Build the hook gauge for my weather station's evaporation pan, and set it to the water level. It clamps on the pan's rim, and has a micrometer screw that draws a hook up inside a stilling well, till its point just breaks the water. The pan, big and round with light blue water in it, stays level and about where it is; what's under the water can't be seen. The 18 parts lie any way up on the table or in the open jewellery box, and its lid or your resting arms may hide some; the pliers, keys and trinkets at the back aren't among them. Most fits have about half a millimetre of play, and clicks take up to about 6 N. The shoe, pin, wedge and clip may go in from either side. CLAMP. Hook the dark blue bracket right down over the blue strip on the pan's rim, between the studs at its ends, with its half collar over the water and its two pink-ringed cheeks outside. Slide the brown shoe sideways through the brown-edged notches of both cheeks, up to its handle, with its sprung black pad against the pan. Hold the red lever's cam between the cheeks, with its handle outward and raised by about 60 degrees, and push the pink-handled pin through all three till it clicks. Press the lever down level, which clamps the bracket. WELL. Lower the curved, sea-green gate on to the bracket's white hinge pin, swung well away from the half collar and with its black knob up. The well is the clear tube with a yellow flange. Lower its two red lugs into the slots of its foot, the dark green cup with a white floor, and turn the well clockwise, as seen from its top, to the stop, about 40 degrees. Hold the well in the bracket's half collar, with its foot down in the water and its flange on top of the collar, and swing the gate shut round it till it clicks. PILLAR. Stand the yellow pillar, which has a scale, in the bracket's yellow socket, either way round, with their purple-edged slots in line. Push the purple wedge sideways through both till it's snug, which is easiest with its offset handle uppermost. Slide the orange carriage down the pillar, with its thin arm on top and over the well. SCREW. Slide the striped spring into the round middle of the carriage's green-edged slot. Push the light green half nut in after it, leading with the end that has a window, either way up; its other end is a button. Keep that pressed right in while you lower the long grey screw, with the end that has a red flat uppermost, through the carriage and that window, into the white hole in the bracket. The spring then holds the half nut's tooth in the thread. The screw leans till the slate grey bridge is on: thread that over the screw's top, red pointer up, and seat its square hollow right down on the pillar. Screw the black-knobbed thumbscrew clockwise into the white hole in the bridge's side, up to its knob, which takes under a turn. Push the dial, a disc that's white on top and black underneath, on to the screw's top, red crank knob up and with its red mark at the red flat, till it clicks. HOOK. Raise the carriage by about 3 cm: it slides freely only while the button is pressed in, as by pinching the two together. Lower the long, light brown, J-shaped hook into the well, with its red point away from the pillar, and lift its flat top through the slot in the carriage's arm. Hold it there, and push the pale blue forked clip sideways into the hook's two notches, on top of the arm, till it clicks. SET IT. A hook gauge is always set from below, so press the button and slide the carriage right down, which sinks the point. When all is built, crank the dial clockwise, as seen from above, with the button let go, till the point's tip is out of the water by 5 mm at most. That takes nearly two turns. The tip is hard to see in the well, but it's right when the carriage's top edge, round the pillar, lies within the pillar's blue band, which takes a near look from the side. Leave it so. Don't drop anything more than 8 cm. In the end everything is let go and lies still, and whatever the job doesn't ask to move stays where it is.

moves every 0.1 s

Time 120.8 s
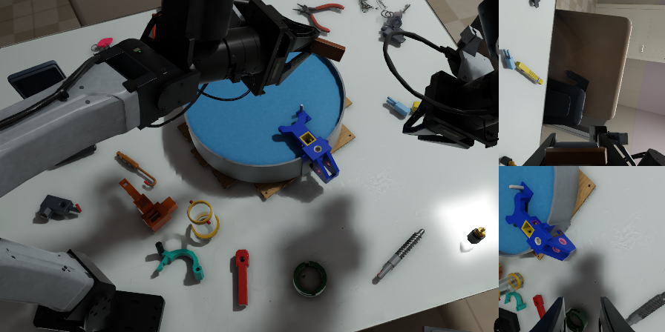C562 R548636338456587522585548481024 L512614361577541549534409523026

R503493505484516514500
R502493507484516514500
R502492506485516514500
R502492507485517514500
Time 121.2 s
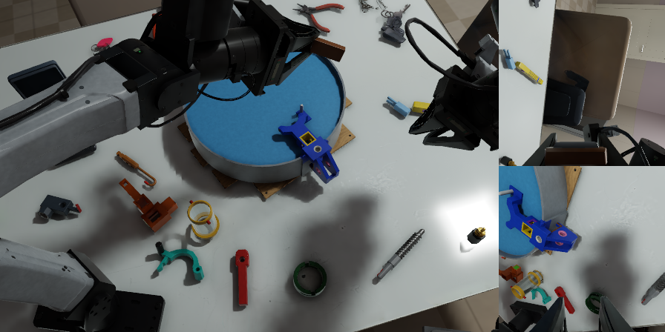C562 R550636336451586514575550457024 L512614361577541549534409523026

R503491507484517513500
R503491508484517513500
R503492509484517513500
R503492508484517513500
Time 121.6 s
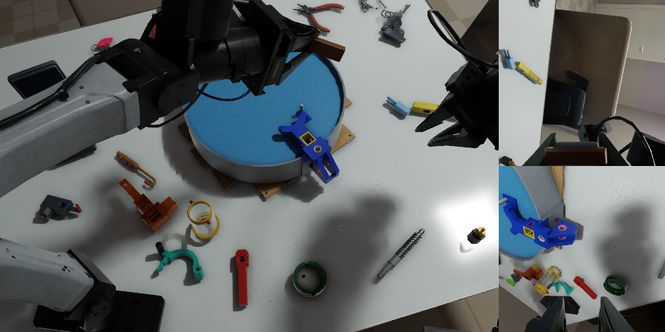C562 R552636336446584508563547438024 L512614361577541549534409523026

R503491508484517513500
R503491509485516513500 L513508498505498501490
R503491510486515512500 L525515495509496502490
R502492510489512510500 L528520494509495504490
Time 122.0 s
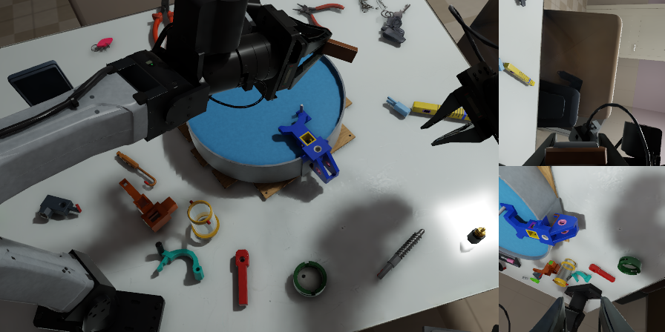C562 R553635335440580503548539421024 L516613359578536552532407517026

R502493510490512510500 L527530494509492506490
R503493510489513510500 L527534494510489506490
R503493510490512510500 L524532493509489506490
R504493511489512510500 L520532490509488505490
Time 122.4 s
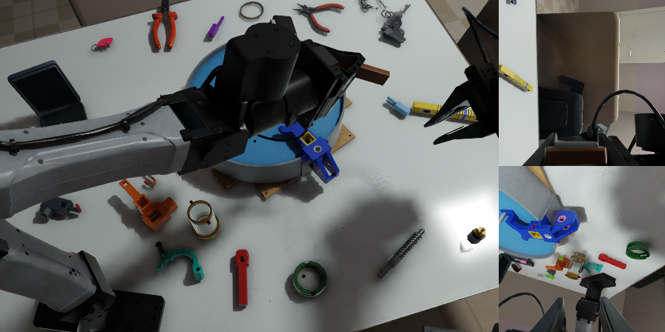C562 R554634335435576500535530411024 L528619353574530560533406507026

R504493511489513510500 L519530488511487504490
R504494511490512509500 L517529486509488504490
R504497510489511509500 L513533484508487504490
R504499510489511509500 L509530484508487503490
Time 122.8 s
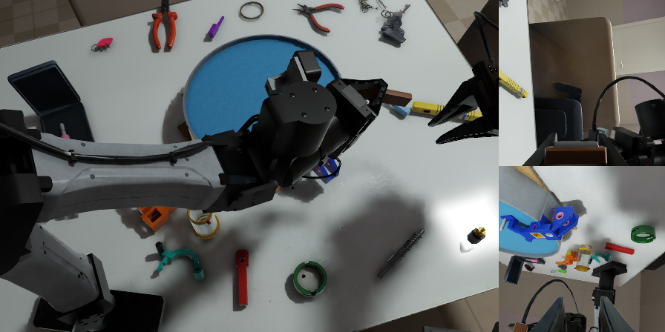C562 R555634335431572497524519405024 L535625346569521569530405499026

R504501510490510509500 L508529483507488503490
R503500509492508507500 L504525489505489504490
R502499509495506506500 L503524495504490504490
R502498509498504505500 L504522497503492503490
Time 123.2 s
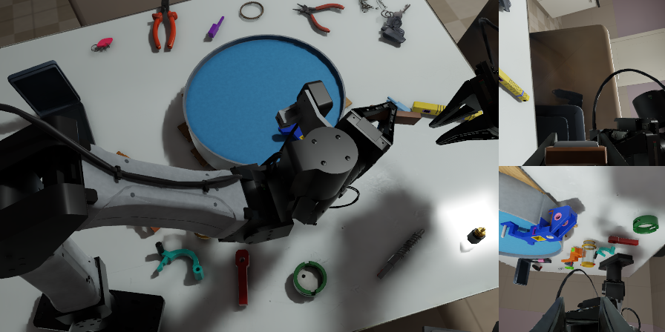C562 R555635335428570496517512402024 L538629342563516576530405495026

R502497509499503505500 L505523497502494503490
R502498509500503504500 L505522497501495503490
R502498509500503504500 L505519497501496503490
R502498508501502503500 L506518497501496502490
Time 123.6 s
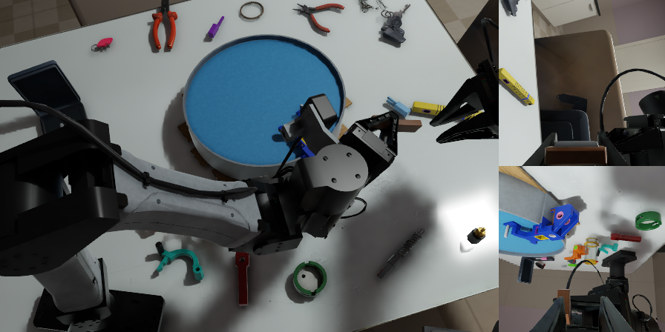C562 R556635336427568497515511402024 L539633340560515579531405495026

R501497506 L507516496502497502490
R500498503 L507516496502497502490
L506514497501498502490
L505511498
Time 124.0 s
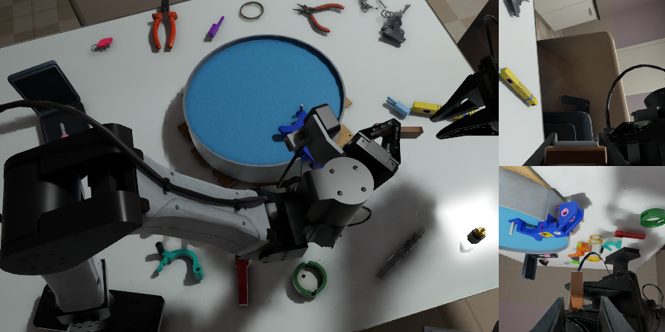C562 R556634337425567498514512402023 L539635339558514580531405494026

L505508499
L505507499
L505507499
L506507499
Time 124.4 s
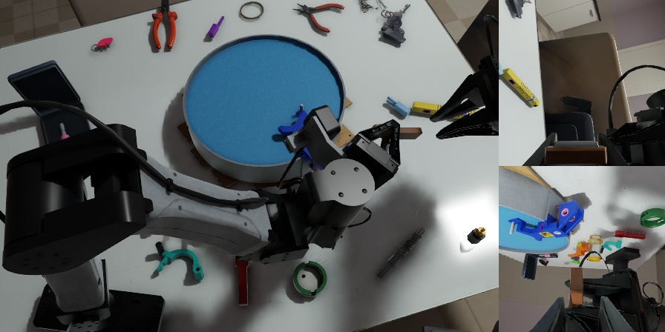C562 R556634337425567498514512402023 L539636340557514581532405494026

L505505499
L504500499
L503496500
L503495500
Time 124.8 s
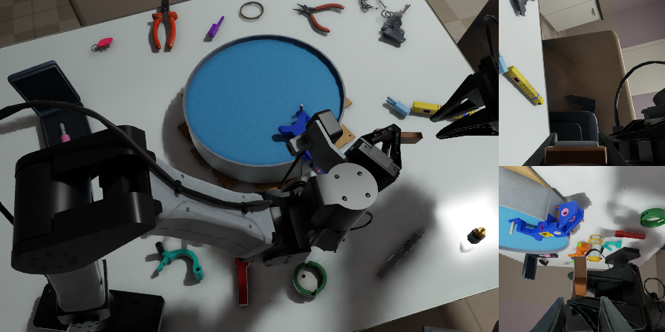C562 R556634337425567498514512402023 L540638339557515581533406494026

L502496501
hold
hold
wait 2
R495505500500500500505
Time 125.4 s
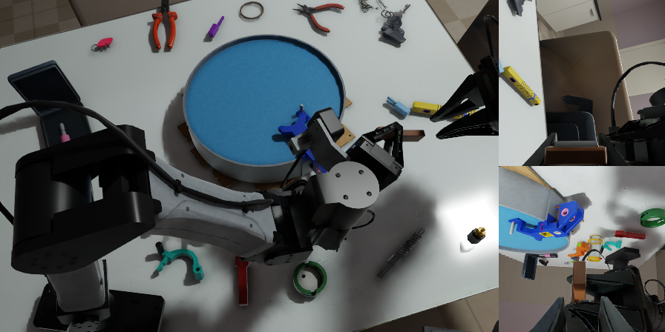C562 R556634337425567498514513402024 L541637339557515581532406494026

R490509501500500500505
R486511498
R484511493496500501500
R486507492496500501500
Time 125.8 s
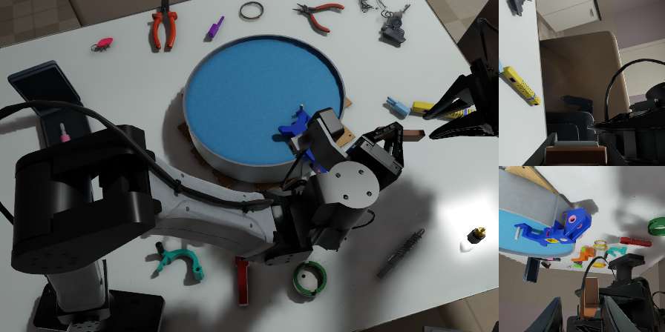C562 R554638339426567500514515402027 L541637339557515581532406494026

R487505492496500501500
R487504492497500501500
R486505492497500502500
R486504491497500502500
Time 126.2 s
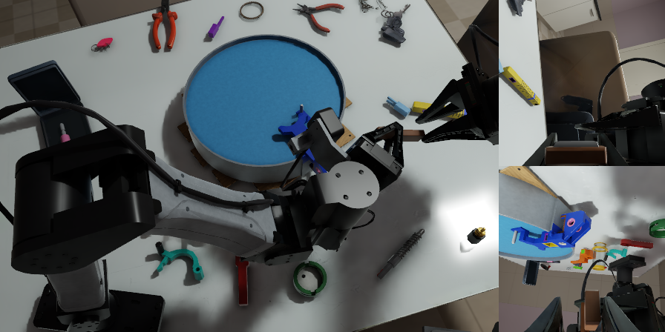C562 R553640339426567499514514402027 L541637339557515581532406494026

R487503491
R489500491
R491498492
R492497492
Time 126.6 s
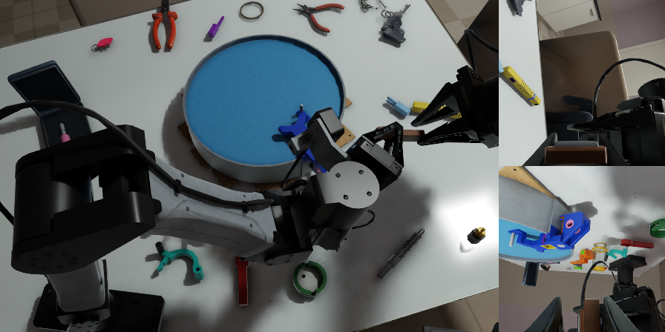C562 R551641339426567499513513402027 L541637339557515581532406494026

R492497492
R492497492
R492497492
R494497494
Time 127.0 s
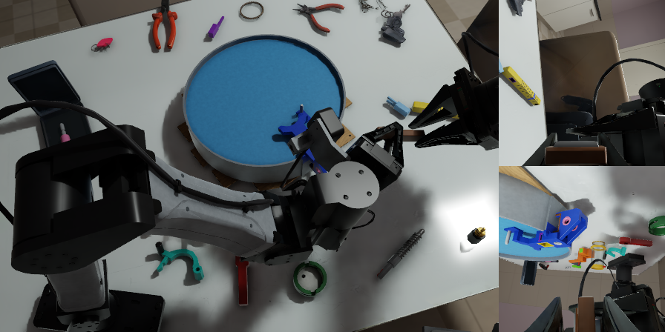C562 R550641338425567498514512402027 L541637339557515581532406494026

R496498497
R498499498
hold
hold
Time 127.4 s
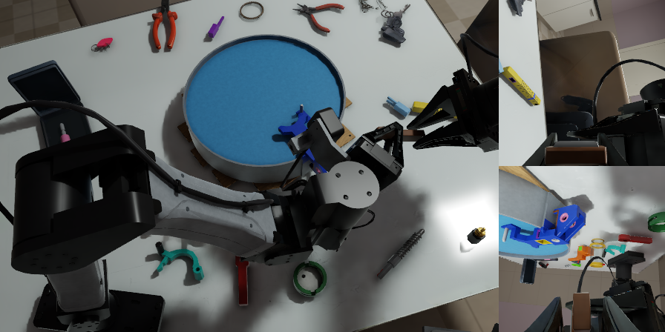C562 R549640337425566498513512402027 L541637339557515581532406494026

hold
R500500500500500499472
R500500500500500499472
R500500500500500500491
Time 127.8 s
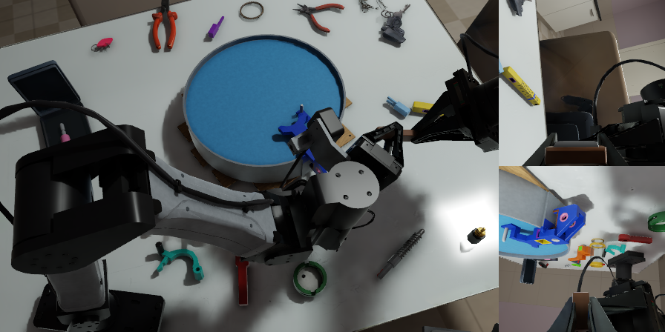C562 R549640337425566498513512402009 L541637339557515581532406494026

R500500500500500500491
R500500500500500500491
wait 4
L500501499500500500514
L500501500500500500509
L500501500500500500505
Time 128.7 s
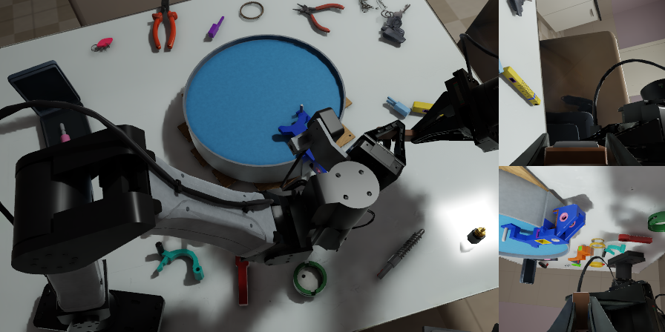C562 R549640337425566498513512402009 L541637339557515581532406494036

hold
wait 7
L496499494
L492498489
L490498486
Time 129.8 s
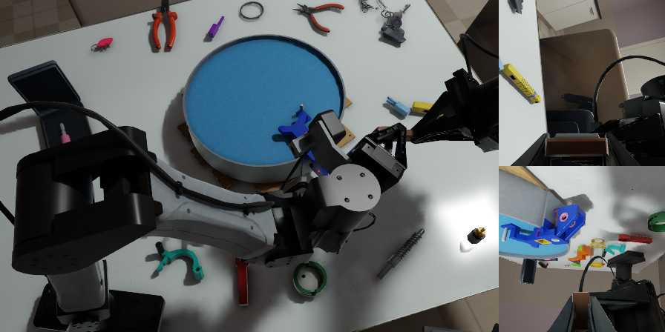C562 R549640337425566498513512402009 L541638338558515580533406494035

L488498489
L486495492
L485492493
L484493492
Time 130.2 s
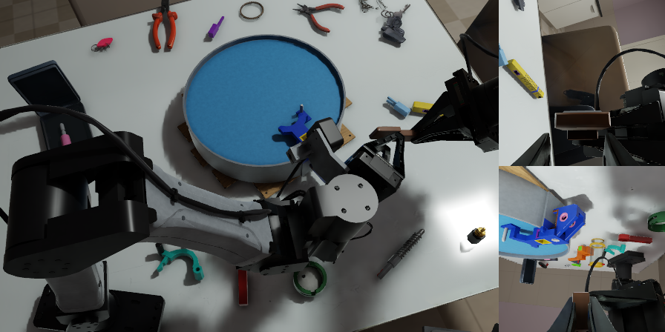C562 R549640337425566498513512402009 L540638335558515580534406493035

L484493491
L484494491
L485495492
L487496495
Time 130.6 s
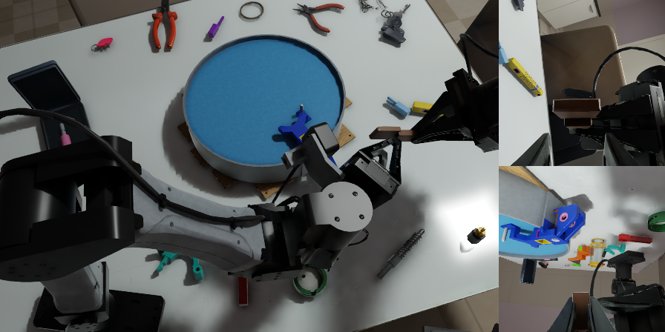C562 R549640337425566498513512402009 L538637333558515580533406493035

L488497497
L489497498
L490497498
L490497498
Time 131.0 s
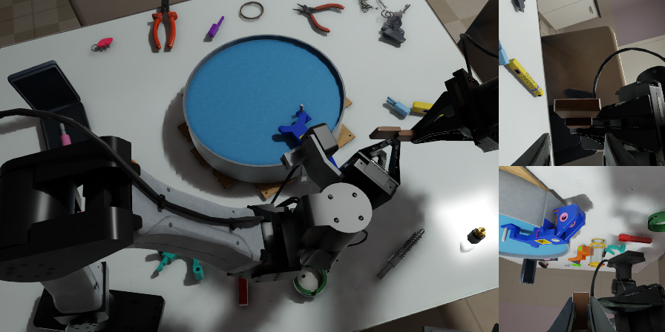C562 R549640337425566498513512402009 L538637332558515580533406493035

L490497498
L492497498
L495499499
L497501499
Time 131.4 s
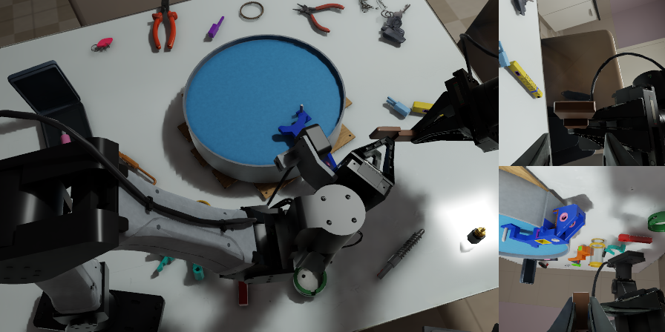C562 R549640337425566498513512402009 L536636332557514581532406494035

L499502500
hold
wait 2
R499510512501494495491 L503504500501500507500
R497519523501488491491 L506508500502501514500
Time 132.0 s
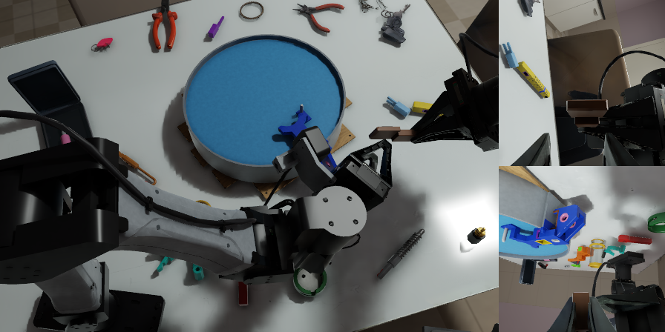C562 R549641338426567497515513402009 L535639332556519581539408495035

R498521525501488490491 L508503500502501512500
R498529525501486488491 L512494501504502511500
R498532527501485487491 L514494501504502513500
R497530526501486488491 L513494501504502512500
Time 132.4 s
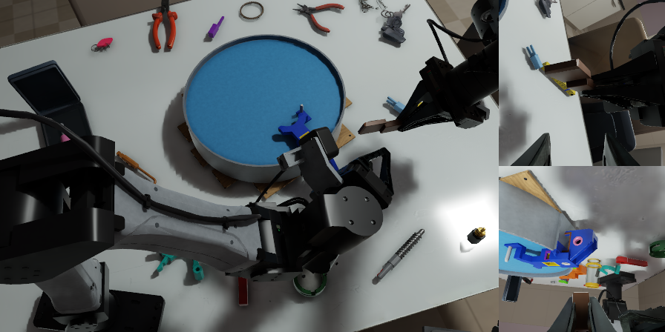C562 R547648347434574489529512405009 L535642332553528580554416493035

R497535523500485487491 L513495500504502512500
R497537523501483487491 L512498500504503515500
R497535522501484488491 L511498501504502513500
R497540520501484488491 L511498501504503514500
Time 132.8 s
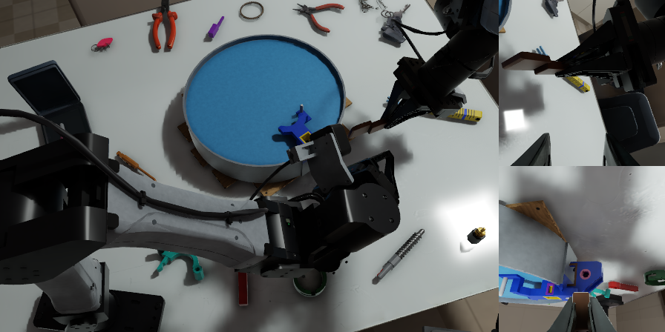C562 R544657354444581481544509411009 L536643331550535580567426491035

R497542520501483487491 L510501501504503516500
R497539518501484488491 L510502501504503515500
R489532511500488490491 L510503500504503516500
R483525505499492493491 L508506500504504520500
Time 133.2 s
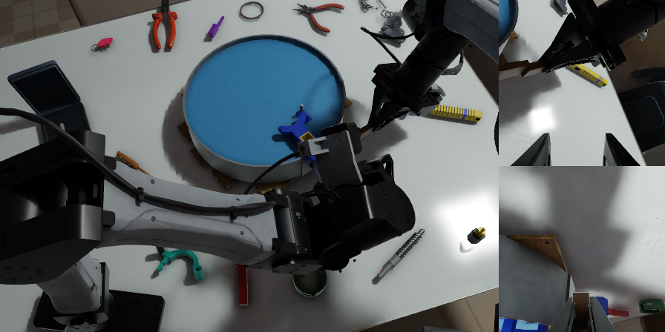C562 R541666358454585475556505418009 L535645331545543579579440487035

R481516501500495495491 L506506500504504522500
R483514498499498496491 L505504500504505523500
R492513499498500496491 L504504500504505523500
R498512498497501496491 L504504500504505522500
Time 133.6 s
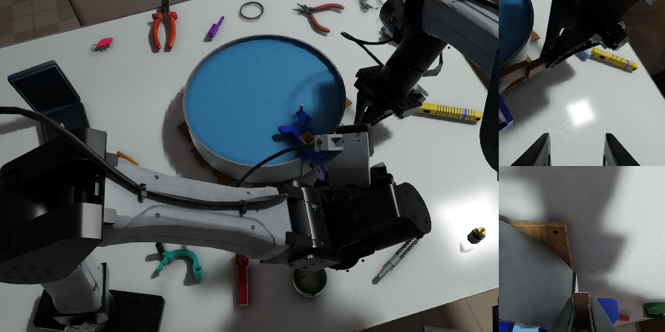C562 R535667358457586474559506420009 L533648330535553577592464483035

R501511499497501497491 L502506500504505522500
R501511498497500497491 L501507500504506523500
R500511498498500497491 L503508501503505518500
R501511499498500497491 L506508502503503512500
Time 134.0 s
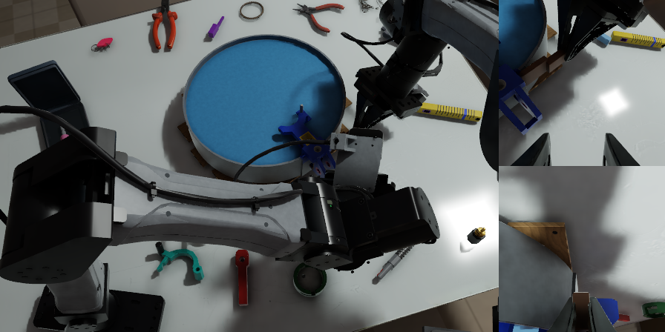C562 R535667358457586474559505419009 L530650329526559576596486478035

R501511498498500497491 L506508502502502509500
R501510499 L506508502502502508500
R500508499 L506507502502502507500
R500505499 L506507502502502507500
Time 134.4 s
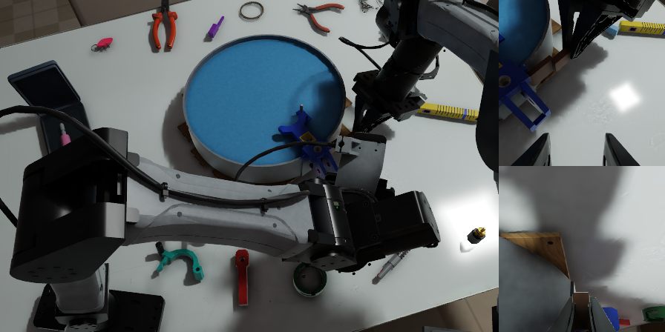C562 R535669357459587473559502419009 L529653329523561576597494476035

L506506502502501507500
L508504502502501505500
L509501502
L509500502
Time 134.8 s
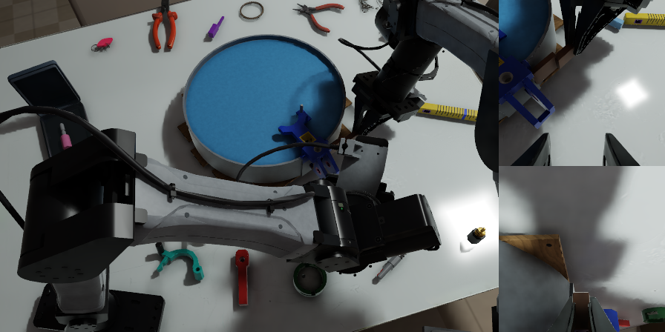C562 R535670357459587472559502419009 L528655329521562576597498476035

L509499503
L509500503
L506500502
L503501501
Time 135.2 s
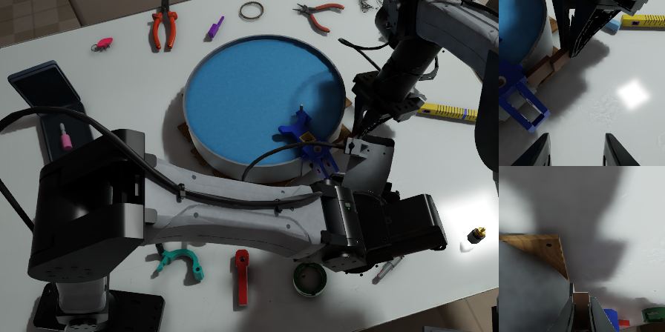C562 R535670357459587472559502419009 L530655329520561576597499475035

L502500501
hold
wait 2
R498500499
R496500497499500501491
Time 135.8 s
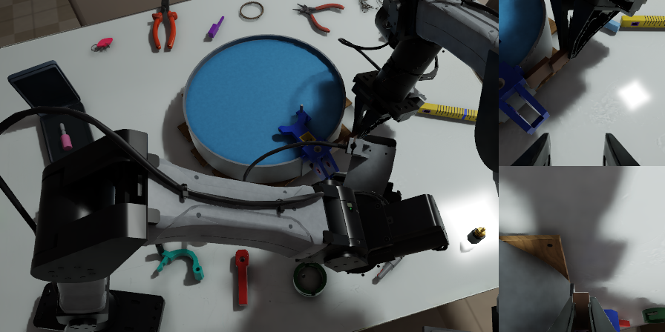C562 R535670357459587473559502419009 L530655329520561577597500475035

R495500496
R494500495
R494500495
R496499496
